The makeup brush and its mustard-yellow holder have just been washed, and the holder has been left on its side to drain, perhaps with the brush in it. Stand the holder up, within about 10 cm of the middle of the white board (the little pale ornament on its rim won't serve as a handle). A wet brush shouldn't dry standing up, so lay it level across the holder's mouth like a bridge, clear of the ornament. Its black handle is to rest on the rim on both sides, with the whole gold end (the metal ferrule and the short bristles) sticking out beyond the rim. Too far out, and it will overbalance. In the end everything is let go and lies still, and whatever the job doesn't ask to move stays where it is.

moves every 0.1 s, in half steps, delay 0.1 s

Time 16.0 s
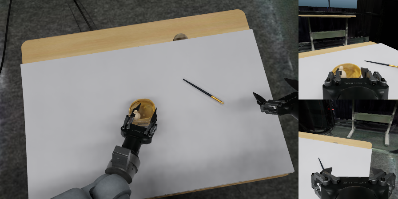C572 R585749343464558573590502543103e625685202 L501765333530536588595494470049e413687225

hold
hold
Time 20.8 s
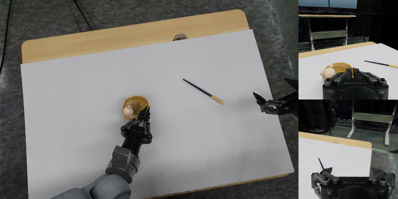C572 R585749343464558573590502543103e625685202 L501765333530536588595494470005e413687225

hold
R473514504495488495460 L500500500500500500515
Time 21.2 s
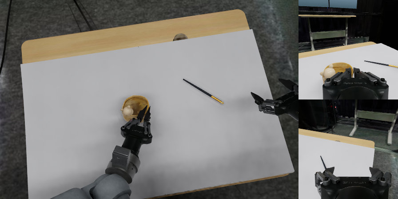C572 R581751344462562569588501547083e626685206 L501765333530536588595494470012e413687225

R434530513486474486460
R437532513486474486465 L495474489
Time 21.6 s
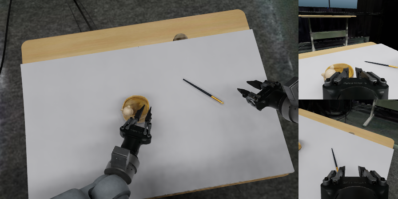C572 R568758346457573554577499563032e630687222 L500762332530536588595495470019e411686224

R450528511490478488500 L491442450
R460522509491482491500 L492460454
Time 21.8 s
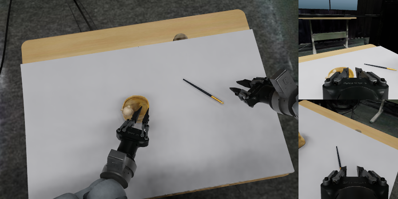C572 R562761347456577547572499570027e632686231 L498756328530536589595495470019e407682222

R464526511491484491500 L475466466496498499500
R458532510490482488500 L454466471494496501500
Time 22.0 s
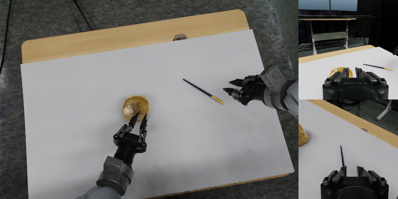C572 R558763347456580541567499574027e631687238 L496753324530536588595494470019e403679219

R458530510491484491500 L451470477493496503500e466462467
R462536513493486493500e483500562 L451474489492494503500e472464472
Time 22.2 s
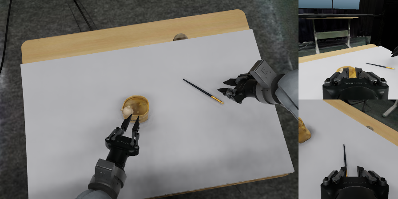C572 R554766348457583535562499578027e629687245 L490750321528539588596495472019e399675217

R470552514493488493500e479500562 L442478498492492501500
R472556512493488495500 L435478503492492503500
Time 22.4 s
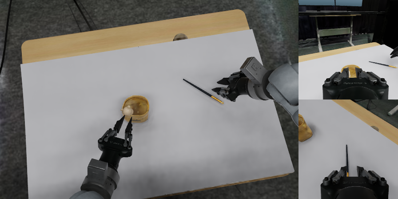C572 R551769349457584532559499581027e628687249 L487749320526542587596495474019e397672214

R483534506496492497500 L436480499490492503500
R495510503 L437474503492492503500
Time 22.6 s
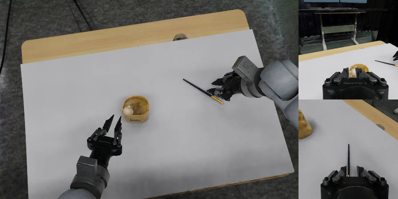C572 R548775350457586528555500583027e625688255 L479747320522545586597495477019e394667213

L439476503493494503500
L437478503492494503500
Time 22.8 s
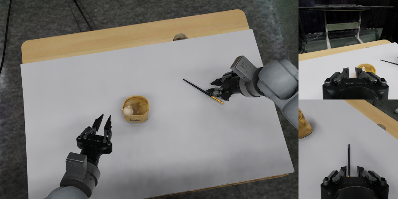C572 R547776351457586528555500584027e625688256 L470745320518549585598496481019e390661212

L435480501490492503500
L443478504493494503500e484460484
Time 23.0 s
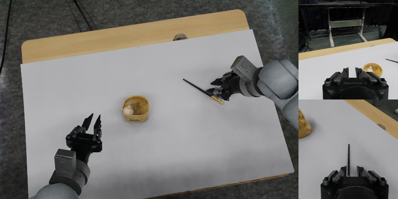C572 R547776351457586528555500584027e625688256 L465744320516552584599496483019e388657211

L469484502496496501500e492478487
Re507492509 L472490500496496501500
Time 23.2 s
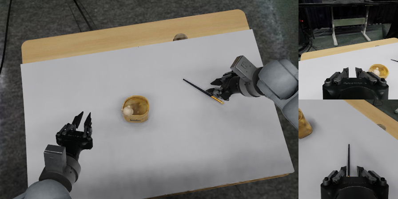C572 R547776351457586528555500584027e625688256 L458741321513555583599497487019e386652210

Re508490511 L472490498496496501500
R506500501 L467490501496496501500
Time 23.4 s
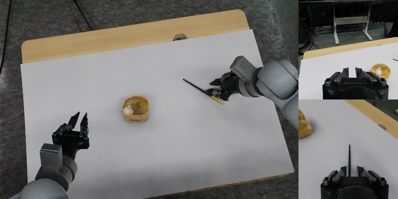C572 R546776350457586527554500584027e625687257 L455741320511556582599497488019e385650209

R504500501 L478490501
L481490503498500502500
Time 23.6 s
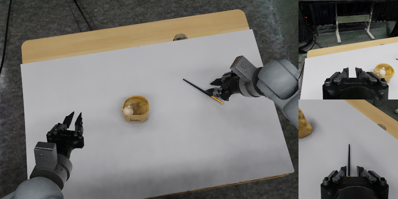C572 R547776350457586527554500584027e626687257 L452740320510558581599497490019e384648209

L486492502
L488492502498498500500
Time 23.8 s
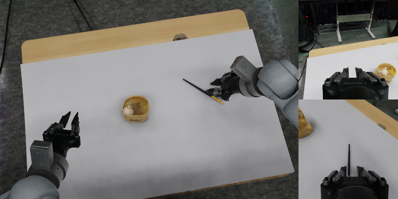C572 R547776350457586527554500584027e626687257 L450740320510559581599497490019e384646208

L486494500
Re508490511 L488492502498498502500
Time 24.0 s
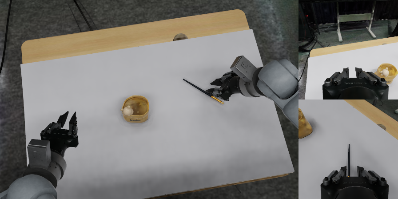C572 R547776351457586528554500584027e626687257 L449739320509559580600497491019e383645208

Re508488513 L488494502
L496494501
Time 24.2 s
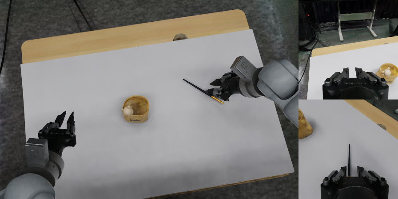C572 R547776350457586527555500584027e627686258 L447739320508560579600498491019e383644208

hold
hold
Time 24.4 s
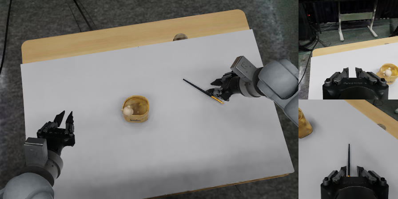C572 R547776350457586527554500584027e627685258 L447739320508560579600498492019e383644208

hold
R495504503
R492508503500502500500
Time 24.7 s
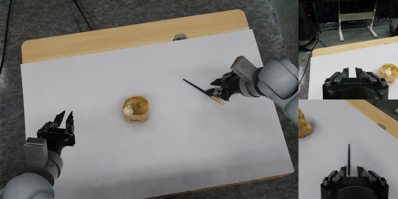C572 R547776350457586527554500584027e627685258 L447738320508560579600498491019e383644208

R488512502
R488508498
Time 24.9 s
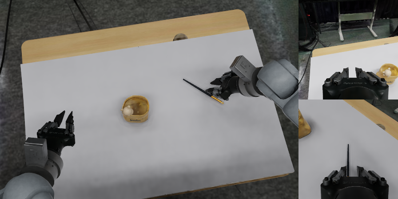C572 R547777351458586528555500583027e626686259 L447738320508560580600498491019e383643208

R492508499
R490510503e496498514
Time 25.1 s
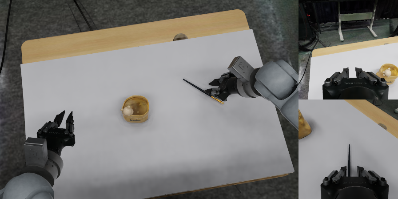C572 R546778351458586528555500583027e626686259 L447738320508560580600498491019e383643208

R486512502e496498516
R490512501
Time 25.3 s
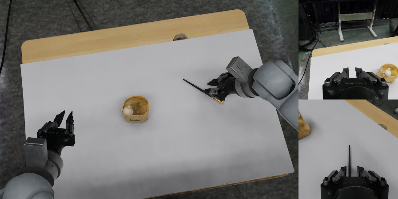C572 R545779351458586528555500583027e625686260 L447738320508560580600498491019e383643208

R492512503498502500500
R488510502
